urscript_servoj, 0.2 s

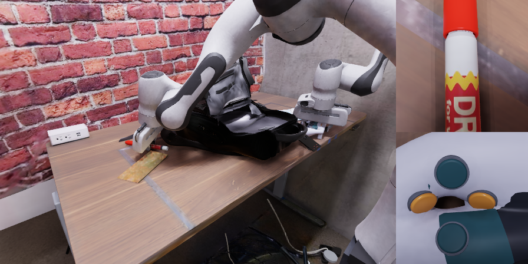R joints 136 -25 -138 -152 -85 150 17, 355 -219 34, 7 -25 -97, 96 27 0, 67. L joints -12 59 27 -89 -54 151 58, 704 406 15, 26 -1 -96, 54 -83 16, 22. Camera 36 715 377, 71 -58 -40, -63 -77 0
servoj([2.3651, -0.4338, -2.4078, -2.6608, -1.4910, 2.6125, 0.2919]) # right
rq_move(37) # right
servoj([-0.2026, 1.0276, 0.4649, -1.5543, -0.9393, 2.6269, 1.0039]) # left
rq_move(184) # left

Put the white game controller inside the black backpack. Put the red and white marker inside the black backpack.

rq_move(56) # right
servoj([-0.1954, 1.0349, 0.4617, -1.5439, -0.9383, 2.6239, 1.0130]) # left
rq_move(203) # left
